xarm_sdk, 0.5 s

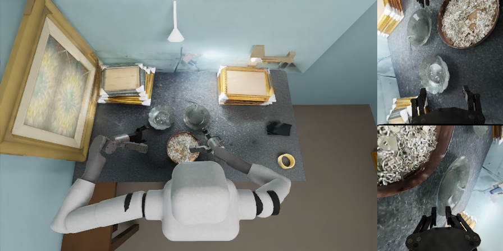R 409 -61 61, 71 27 -64, 56 34 76, 18. L 351 278 198, 38 -55 -74, -77 25 -58, 72. Camera 58 34 1259, 31 0 -95, -2 -100 -1
right.set_servo_cartesian([408.9, -60.6, 60.9, 130.3, 5.1, 115.0])
right.set_gripper_position(212)
left.set_servo_cartesian([350.6, 278.5, 197.9, -141.9, -19.5, -122.4])
left.set_gripper_position(850)

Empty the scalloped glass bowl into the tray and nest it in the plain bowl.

right.set_servo_cartesian([393.9, -69.5, 101.5, 130.4, 5.5, 114.8])
right.set_gripper_position(222)
left.set_servo_cartesian([350.6, 278.4, 197.9, -141.9, -19.5, -122.5])
